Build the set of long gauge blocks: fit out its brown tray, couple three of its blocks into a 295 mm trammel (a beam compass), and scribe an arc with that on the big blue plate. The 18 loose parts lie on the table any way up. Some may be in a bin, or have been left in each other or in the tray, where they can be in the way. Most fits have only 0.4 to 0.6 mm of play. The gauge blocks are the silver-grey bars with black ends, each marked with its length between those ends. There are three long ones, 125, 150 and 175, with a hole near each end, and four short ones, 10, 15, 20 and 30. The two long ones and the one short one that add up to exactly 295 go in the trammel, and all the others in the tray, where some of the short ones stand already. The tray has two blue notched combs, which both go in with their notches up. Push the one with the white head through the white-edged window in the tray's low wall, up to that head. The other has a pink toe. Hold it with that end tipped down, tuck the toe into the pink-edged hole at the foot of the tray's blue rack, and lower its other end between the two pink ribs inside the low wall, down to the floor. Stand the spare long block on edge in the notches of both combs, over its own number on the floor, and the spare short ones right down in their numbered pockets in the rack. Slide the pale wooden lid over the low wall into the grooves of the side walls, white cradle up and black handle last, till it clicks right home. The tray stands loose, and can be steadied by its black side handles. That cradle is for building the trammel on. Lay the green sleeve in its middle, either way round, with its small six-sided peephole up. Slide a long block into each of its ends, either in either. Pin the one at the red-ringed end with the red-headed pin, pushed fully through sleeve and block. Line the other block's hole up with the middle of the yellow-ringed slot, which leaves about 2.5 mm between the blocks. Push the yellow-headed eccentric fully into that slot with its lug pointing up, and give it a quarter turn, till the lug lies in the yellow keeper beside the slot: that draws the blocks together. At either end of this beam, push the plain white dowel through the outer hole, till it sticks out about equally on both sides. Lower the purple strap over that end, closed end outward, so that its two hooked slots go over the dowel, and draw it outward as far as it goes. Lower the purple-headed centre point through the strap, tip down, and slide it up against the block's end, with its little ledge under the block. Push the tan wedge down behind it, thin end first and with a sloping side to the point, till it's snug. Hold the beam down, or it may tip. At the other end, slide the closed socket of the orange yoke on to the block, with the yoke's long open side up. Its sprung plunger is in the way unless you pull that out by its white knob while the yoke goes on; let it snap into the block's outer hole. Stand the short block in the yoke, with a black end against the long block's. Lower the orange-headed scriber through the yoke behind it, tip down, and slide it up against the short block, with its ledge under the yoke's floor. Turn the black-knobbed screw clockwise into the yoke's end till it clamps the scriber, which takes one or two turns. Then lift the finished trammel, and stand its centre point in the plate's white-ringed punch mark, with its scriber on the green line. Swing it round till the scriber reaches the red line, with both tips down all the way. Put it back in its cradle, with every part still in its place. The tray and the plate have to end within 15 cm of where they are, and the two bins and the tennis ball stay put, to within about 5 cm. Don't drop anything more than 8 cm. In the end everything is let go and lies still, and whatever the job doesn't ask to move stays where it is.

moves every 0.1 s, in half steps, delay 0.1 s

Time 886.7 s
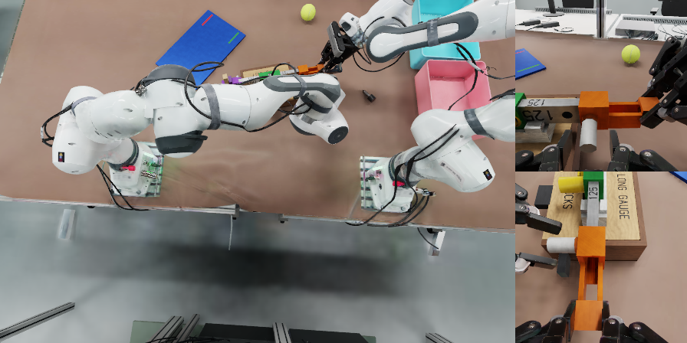C577 R568734406450586490480500598026e679617348 L552731392483551584598501520042e456644316

L493510514
L494506508
L494504506
L496502504
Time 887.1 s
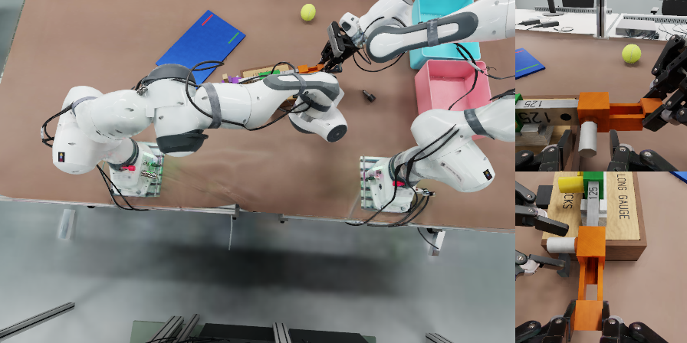C577 R568734406450586490480500598026e679617348 L551732394482551584598501520042e457645317

L496502504
L494502502
L496502502
hold
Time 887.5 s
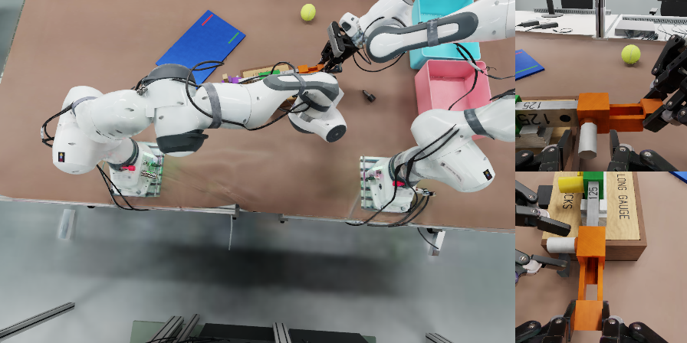C577 R568734406450586490480500598026e679617347 L551732394483551585598501519042e457645317

hold
L500498496
L500498496
hold
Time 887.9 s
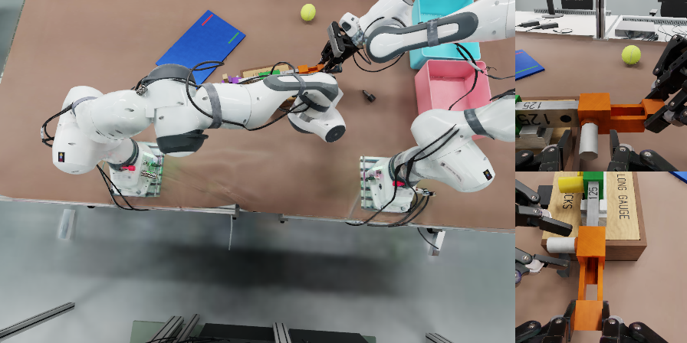C577 R568734406450586490480500598026e679617347 L551732394483550585598500519042e457645316

hold
hold
L498500502500498500460
L498500500500498500460
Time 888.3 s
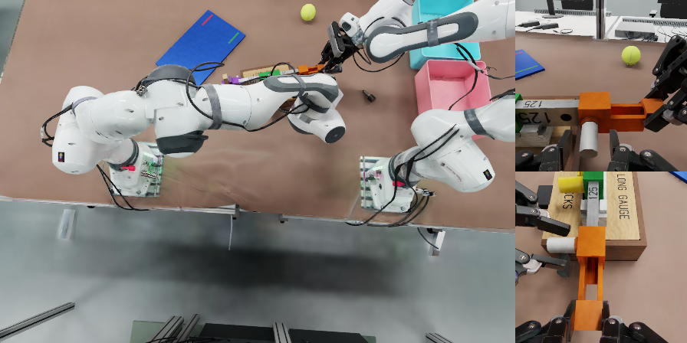C577 R568734406450586490480500598026e679617347 L551732394483550585598500520040e457644316

L498500500500498500461
L498500500500498500477
L502500500498500500482
L502500500498500500482
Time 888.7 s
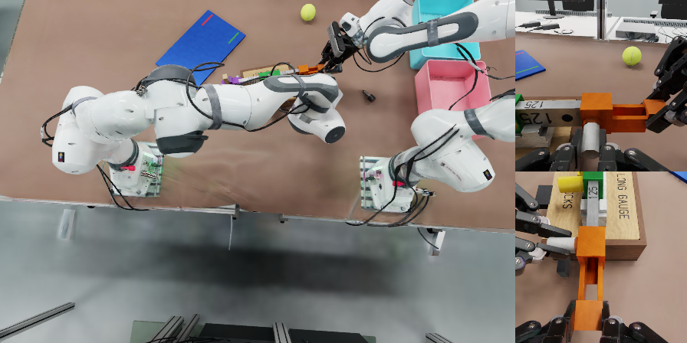C577 R568734406450586490480500598026e679617347 L551732394483550585598500520018e457644316

L502500500498500500482
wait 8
L502500496
L502500492
L503500490
L503500486
L505500482
L505500480
L505500480
L505500480
L505500482
L505500482
L505500484
L505500486
L503500490
L504500492
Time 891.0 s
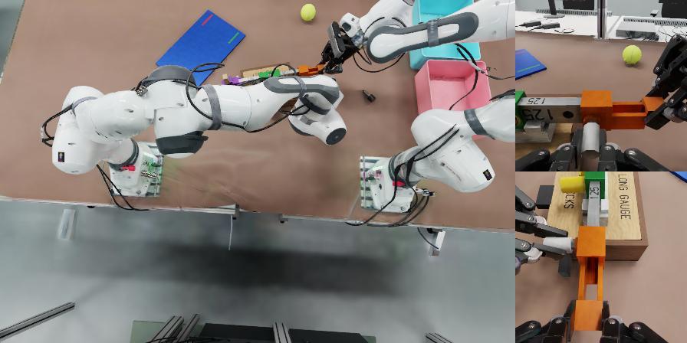C577 R568734405450586490480500598026e679617347 L551732392482550585598500520018e457645316

L502500496
hold
hold
hold
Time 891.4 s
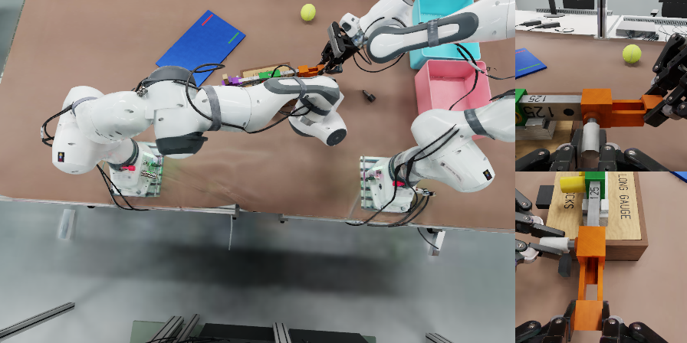C577 R568734405450586490480500598026e679617347 L551732391482550585598500520018e457644315

hold
R496500500 L498500500
R492500500 L494500500
R488500499 L490500499
R484500499 L486500499
R480500497 L482500497
R478500497 L478500497
R474500498 L476500495
R472500496 L474500496
R474502498 L476500497
R478502499 L478502497
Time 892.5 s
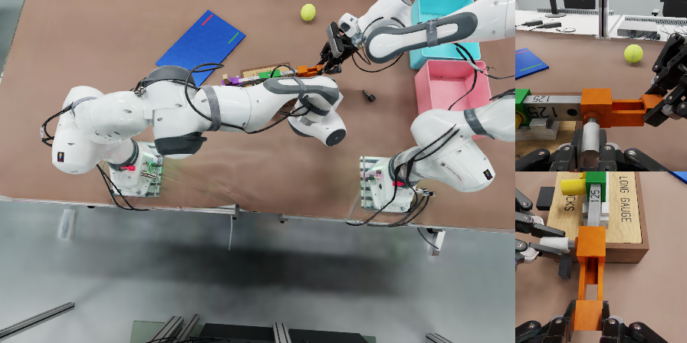C577 R567734405450586489479500598026e679617348 L550732391482550585598500521018e456644315

R480502499 L482502499
R484502499 L484502499
R484502499 L484502499
R484502499 L486502499
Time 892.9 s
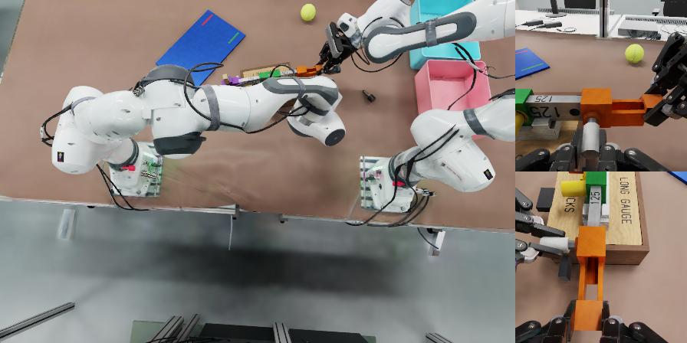C577 R566734405450586489479500598026e678617348 L549732391482550584598501521018e456643315

R486502499 L486502499
R490502501 L490502501
R494500502 L496500502
R500500502
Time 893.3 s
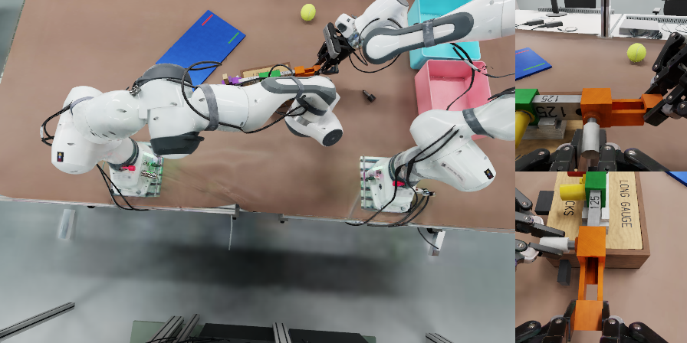C577 R564734405450586489479500598026e677617349 L547732390482551584598501520018e455641314

R504500504 L504500504
R504500504 L506500504
R504500504 L506500504
R504500504 L506500504
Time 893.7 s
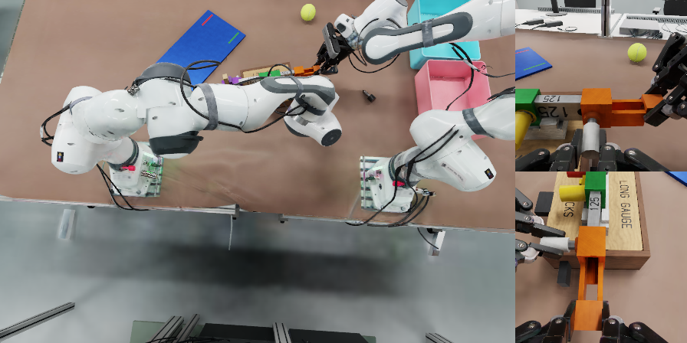C577 R564734404450586489479500598026e677617349 L547732390482551584598501520018e455640314

R504500504 L506500502
R504500504 L506500502
R504500504 L506500502
R504500504 L506500502
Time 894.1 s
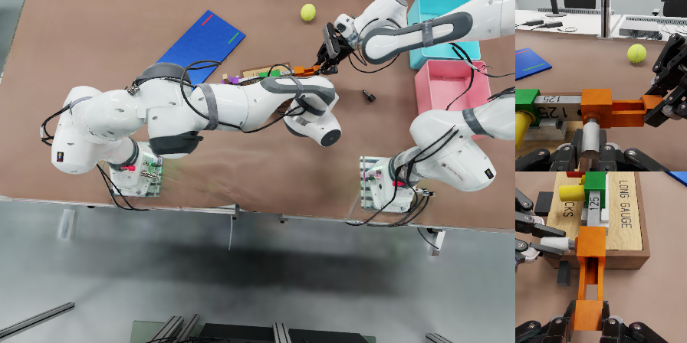C577 R564734404450586489479500598026e677617349 L547732391482550585598500520018e455640314

R504500504 L506500502502500500522
R504500502 L506500502502500500522
L504500502502500500522
R504500500 L498500504500498502512
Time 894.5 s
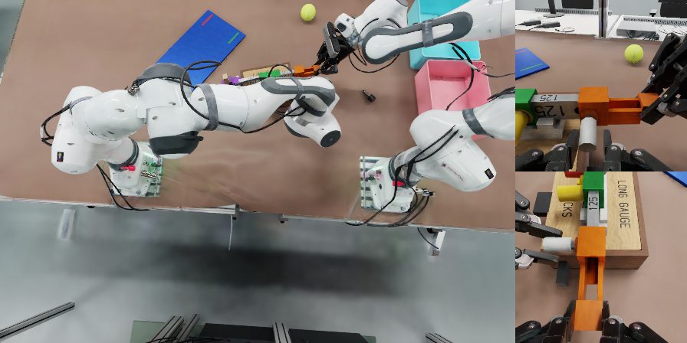C577 R564734405450586490480500598026e677617349 L548732390484550585598499518034e455640314

R504500500 L489502511
R504500500 L487504513500494502500
R504500500 L487504513500494502500
R504500500 L488502509
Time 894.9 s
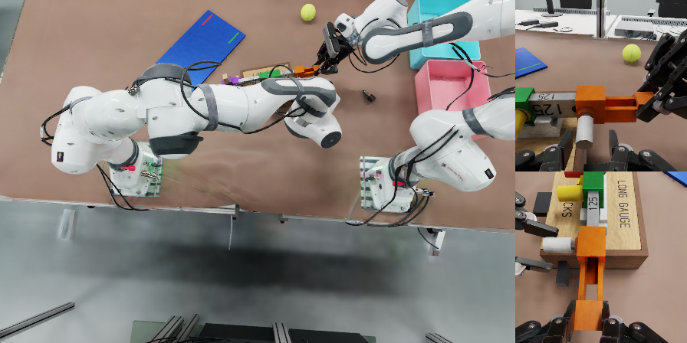C577 R564734405450586490480500598026e677617349 L549732390484550585598499518040e455640314

R504500500 L492502504
R504500500
R504500500
R504500500 L500500496
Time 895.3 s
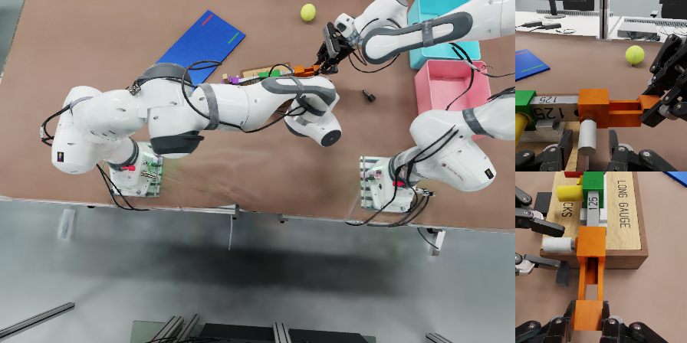C577 R564734405450586490480500598026e677617349 L548732391483550585598500520040e455641315

R504500500 L498502496
R504500500 L498502496
L498502496
L498502496
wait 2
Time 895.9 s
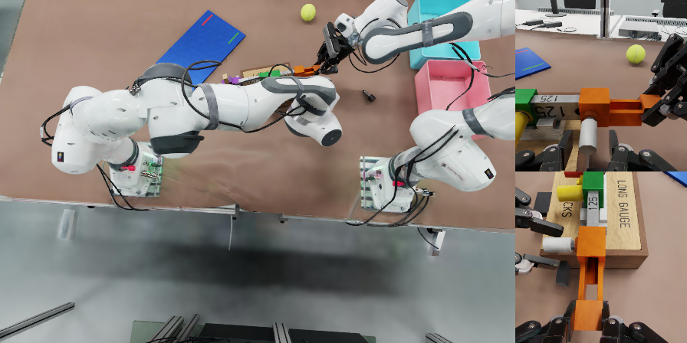C577 R564734405450586490480500598026e677617349 L548732391483550585598499520040e455641314

hold
L503490486
L506482472
R498502498 L508476461
R496502498 L507474457
R494502496 L506474462
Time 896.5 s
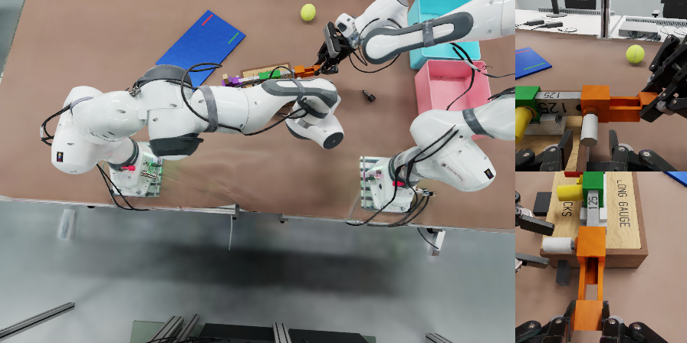C577 R564734405450586490480500598026e677617349 L549731387482550585598499521040e455641313

R492502496 L502478470
R488502497 L499482484
R484502495 L496488492
R480502493 L494490498
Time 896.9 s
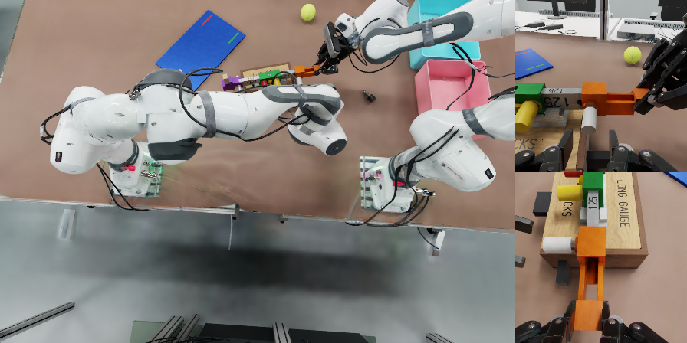C577 R564734405450586490480500598026e677617349 L550729383483549585598499520040e455641311

R476502493 L494492500
R474502494 L494492500
R472502494 L494492500
R469502492 L494492500
R467502492 L494494500
R465502492 L494496500
R465502492 L492502500
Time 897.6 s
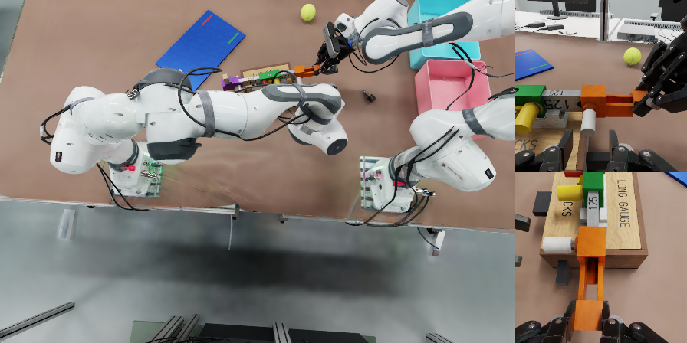C577 R564734405450586490480500598026e676616349 L550727383483550585598499521040e455640311

R467502492 L492504498
R467502492 L494506498
R469502492 L496504496
R469502492
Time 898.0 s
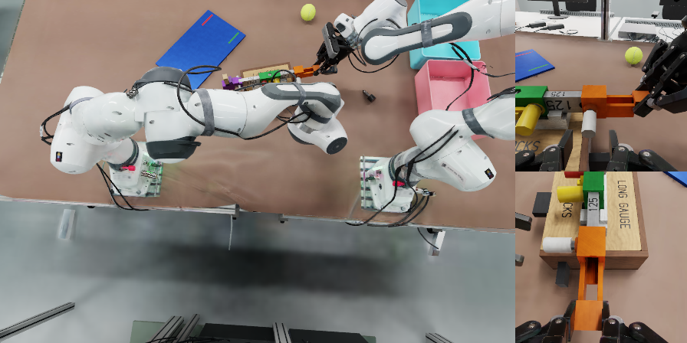C577 R563734405450586490480500598026e676616349 L549728383482550585598500521040e454639311

R474502494
R482502497
R492502498 L504500502
R496500498 L504500502
